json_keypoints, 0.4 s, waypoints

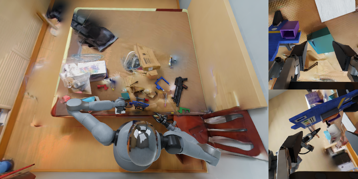R 228 -170 195, 58 81 -12, -39 13 -91, 74. L 326 164 194, 24 -3 -97, 18 98 1, 46. Camera 68 44 1454, 32 2 -95, 8 -100 1
{"right": {"points": [158.7, -266.8, 209.6, 246.0, -176.2, 237.7, 209.4, -163.4, 151.6]}, "left": {"points": [296.7, 168.0, 310.6, 331.8, 197.1, 194.7, 320.1, 131.7, 193.8]}}

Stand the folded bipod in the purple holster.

{"right": {"points": [284.7, -279.1, 291.0, 347.9, -167.8, 306.9, 332.8, -186.4, 215.3]}, "left": {"points": [396.9, 193.7, 281.3, 446.5, 209.6, 168.1, 419.6, 148.4, 167.5]}}
